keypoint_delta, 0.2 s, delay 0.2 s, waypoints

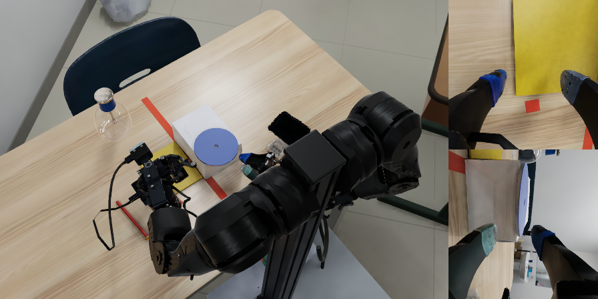R 46 1067 607, -83 15 54, -12 -99 8, 35. L -155 1116 577, -5 92 39, 82 -18 55, 56. Camera 1150, 0 86 52, 100 0 0

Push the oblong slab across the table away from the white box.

R501499499499496501500505501 L500514506501495511496500504
